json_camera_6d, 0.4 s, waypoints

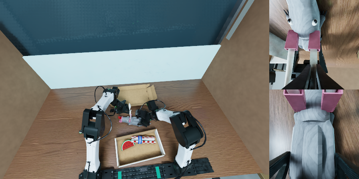R 37 248 887, -63 42 65, 18 -74 65, 62. L -42 175 855, 68 59 44, 18 -71 68, 9. Camera 872, -2 -65 -76
{"right": {"position": [0.037, 0.248, 0.887], "rotation": [-0.751, -0.531, -0.391, 0.180, -0.735, 0.653], "gripper": 0.062}, "left": {"position": [-0.042, 0.175, 0.855], "rotation": [-0.713, 0.381, 0.589, 0.177, -0.714, 0.677], "gripper": 0.009}}

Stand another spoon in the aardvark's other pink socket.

{"right": {"position": [0.037, 0.246, 0.890], "rotation": [-0.752, -0.525, -0.399, 0.180, -0.746, 0.641], "gripper": 0.021}, "left": {"position": [-0.043, 0.182, 0.865], "rotation": [-0.720, 0.388, 0.576, 0.177, -0.700, 0.692], "gripper": 0.000}}
